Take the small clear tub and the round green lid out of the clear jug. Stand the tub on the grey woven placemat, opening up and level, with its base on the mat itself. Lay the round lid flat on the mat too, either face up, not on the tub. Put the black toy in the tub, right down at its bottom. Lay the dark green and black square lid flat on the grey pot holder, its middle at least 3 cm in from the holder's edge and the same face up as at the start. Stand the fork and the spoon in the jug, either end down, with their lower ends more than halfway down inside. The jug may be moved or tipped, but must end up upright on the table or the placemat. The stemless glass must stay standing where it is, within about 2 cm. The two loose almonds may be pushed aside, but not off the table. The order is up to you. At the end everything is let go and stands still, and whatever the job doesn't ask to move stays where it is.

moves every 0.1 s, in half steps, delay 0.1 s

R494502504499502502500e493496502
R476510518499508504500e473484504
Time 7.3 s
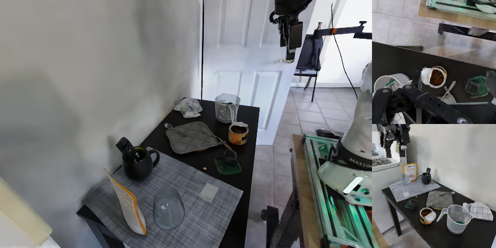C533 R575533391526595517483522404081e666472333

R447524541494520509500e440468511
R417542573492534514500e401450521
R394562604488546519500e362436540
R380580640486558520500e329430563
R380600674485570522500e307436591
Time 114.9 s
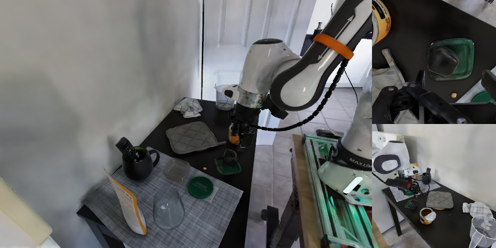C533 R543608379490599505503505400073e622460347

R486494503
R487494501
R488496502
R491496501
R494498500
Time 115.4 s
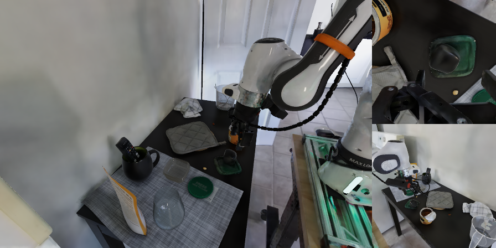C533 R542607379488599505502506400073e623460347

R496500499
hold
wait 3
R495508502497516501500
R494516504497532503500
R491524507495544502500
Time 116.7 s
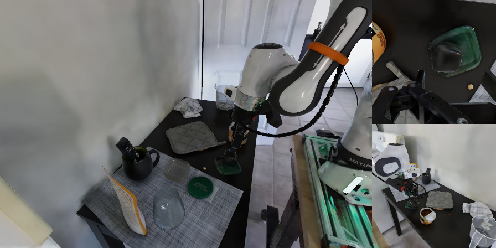C533 R540611380487599507469502405073e617460349

R494556504494516500500
R495552502494510498500
R494544504494508498500
R494538504496506499500
R494534504496506500500
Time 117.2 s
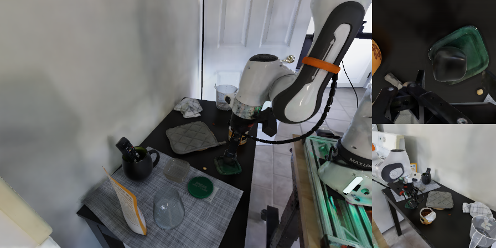C533 R539618380487599507461502408073e608462356

R496532505496506500500
R497532507496506500500
R498528506
R497522503
R495516502
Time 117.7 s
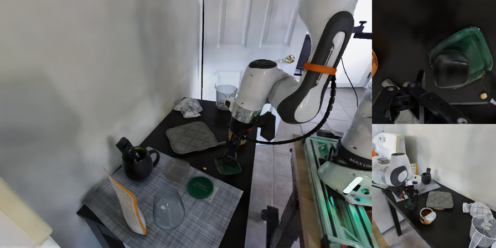C533 R539622381486599506458500409073e604464363

R497510503
R496508505
R498508506
R499508504
R499506502
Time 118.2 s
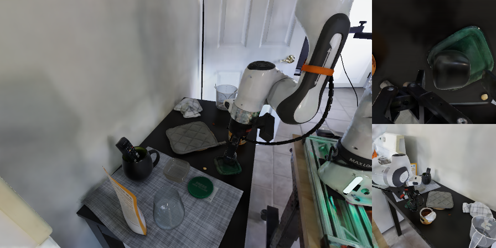C533 R539623381487599506458500409073e603464364

hold
hold
hold
hold
hold
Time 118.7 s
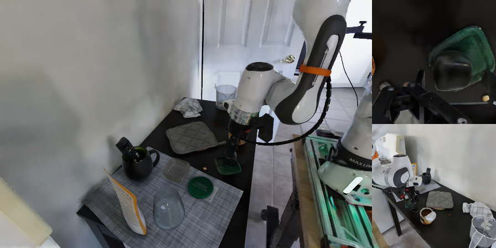C533 R539623381487599505458499409073e602465365

R502498501500500500460
R502498501500500500460
R502498501500500500460
R502498501500500500460
R502498501500500500460
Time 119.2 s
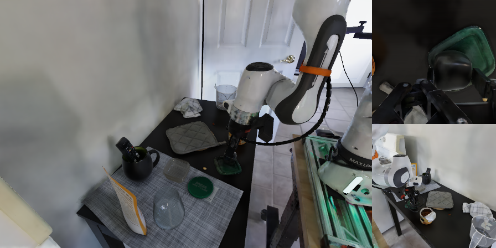C533 R539623381487599505458499409050e602465365

R502498501500500500460
R502498501500500500460
R502498501500500500460
hold
hold
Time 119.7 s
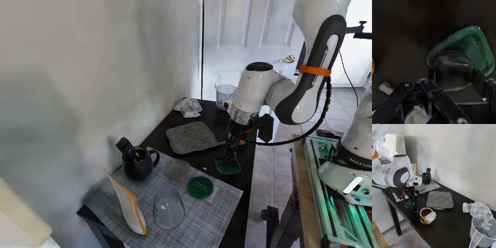C533 R538623381487599505457499410048e602465365

R504498501
hold
R507464498
R512428496
R517394494e626464365
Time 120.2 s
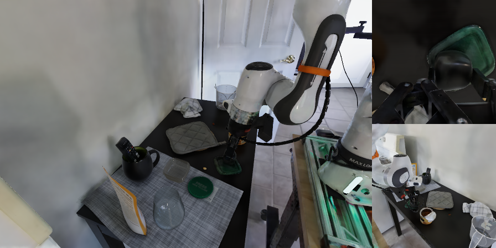C533 R538623381487599505457499410048e604464363

R525366491e667464344
R526380484e655472363
R520404478502494501490
R518444481
R516478487
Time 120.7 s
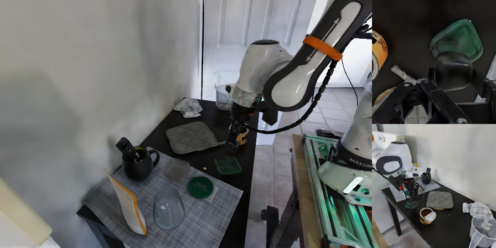C533 R539607381487599506457499410048e619460347

R511496489
R503500488
R497500490
R496498494
R494498498
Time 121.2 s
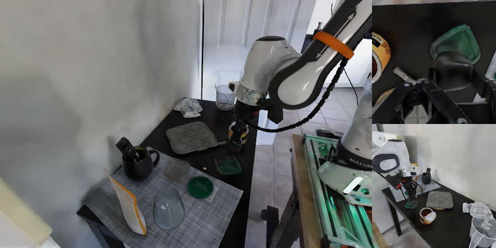C533 R542606380487599506458500409048e623460344

R496496500
R495496502
R495496502
hold
hold
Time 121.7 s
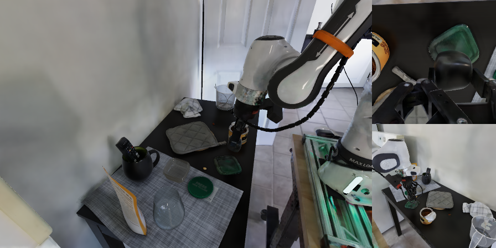C533 R541606380487599505458499409048e623460344

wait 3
R487500495e493500506
R448494484497498501490e474500522
R395488467495496502490e444502544
R342488455491494501490e403508565
R301498449492494499490e363520579
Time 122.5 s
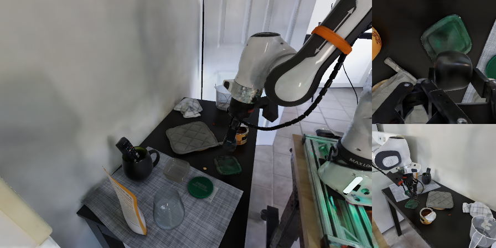C533 R534602377485599504460498408048e621460346

R282516453493496497490e329534579
R283538462498498495490e311550569
R300556473503500493490e312562552
R332564483507500492490e332566533
R378558493507500492490e370558518
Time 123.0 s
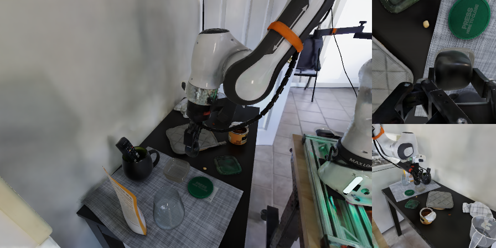C533 R499600368484599502463496407048e601464355

R424546502507500494490e415542509
R460532508506502496490
R481520510
R493512508
R496510505
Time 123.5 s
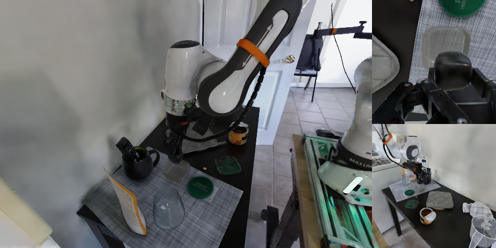C533 R487605367487599504463499407048e588470357

R496512505
R497512503
R497512503
R497508501
hold
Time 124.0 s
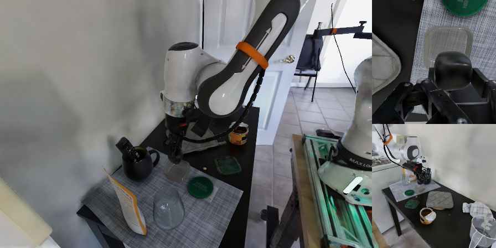C533 R487607367488599505462500407048e587471357

hold
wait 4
R503528499
R503558499
R503580499
R500586500
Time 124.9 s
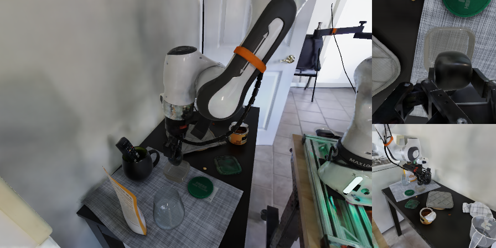C533 R487610367488599506462501407048e584472357

R498582499
R496560500
R494540500
R489520500
R489508500
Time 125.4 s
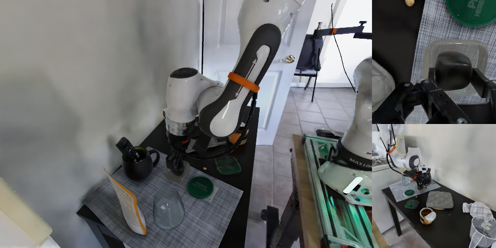C533 R488622367489599505462501407048e577477358

R491502501499498504514
R492500499499498504510
R494502500499498504510
R496502500499498504505
hold
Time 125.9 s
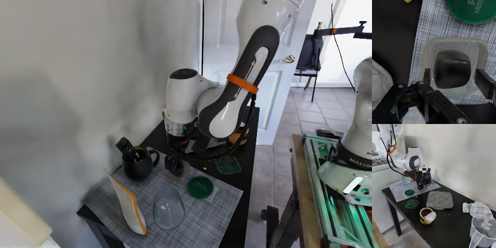C533 R487623367488599505462500407059e576477358

R502504501
R504474501
R504444501
R504414500
R508392497
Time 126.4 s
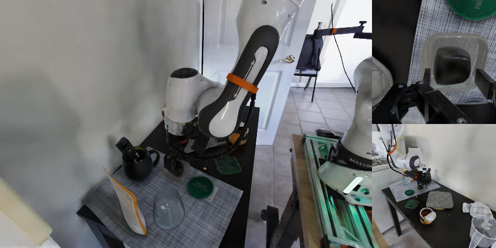C533 R485621368486599505463500407058e578477359

R526374500
R540364501
R543396500
R543432495
R540468492498502495500
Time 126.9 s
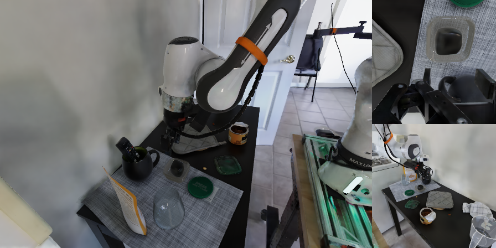C533 R485602369484599506463500407058e588470357

R534490490496502494500
R523496492
R512496496
R503494499
R497494501
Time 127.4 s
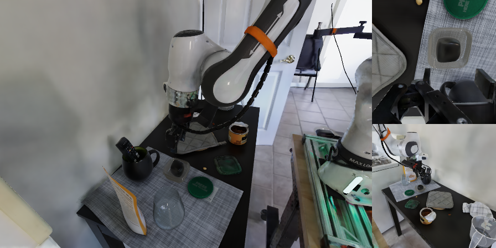C533 R490600368487599505463499407058e593467356

R497496501
hold
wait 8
R500502500500502500500e497502501
R507506503498510499500e499500502
R519512505496522499500e503498503
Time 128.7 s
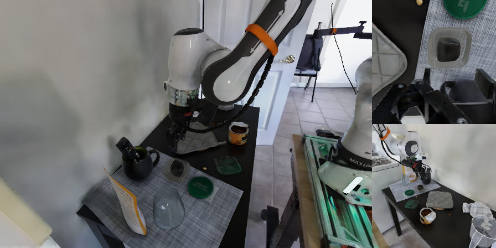C533 R490599368487599505462499407058e594467356

R537520510494538498500e509496506
R553528512493552497500e515494506
R568534514490564498500e521492506
R580534515490574498500e526490504
R587534515491582501500e533486502
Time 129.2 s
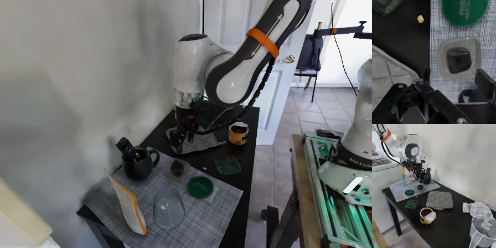C533 R497604371492600503440497420058e594467358

R593532515491588501500e537486499
R600532514494594500500e539484498
R603532513494596500500e540484496
R603530511496596500500e539486494
R601530510496592500500e538486491
